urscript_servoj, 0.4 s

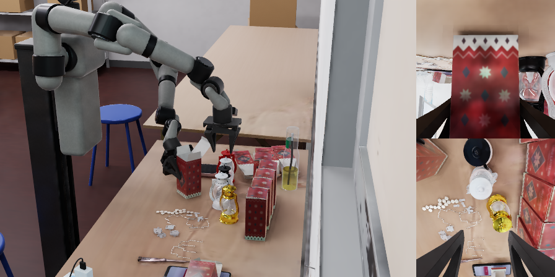R joints -91 21 -101 -58 35 21 -60, 531 -161 206, 2 0 -100, 100 -2 2, 49. L joints -44 34 -90 -101 -124 2 -27, 395 -78 69, 61 -59 -53, 68 73 -3, 58. Camera 880 -1660 850, -24 90 -37, 97 25 0
servoj([-1.5938, 0.3672, -1.7565, -1.0164, 0.6128, 0.3653, -1.0392]) # right
rq_move(117) # right
servoj([-0.7766, 0.5870, -1.5716, -1.7674, -2.1706, 0.0316, -0.4638]) # left
rq_move(91) # left

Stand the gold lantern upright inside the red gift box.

servoj([-1.4974, 0.3767, -1.6797, -0.8677, 0.4236, 0.1482, -1.1147]) # right
rq_move(103) # right
rq_move(104) # left
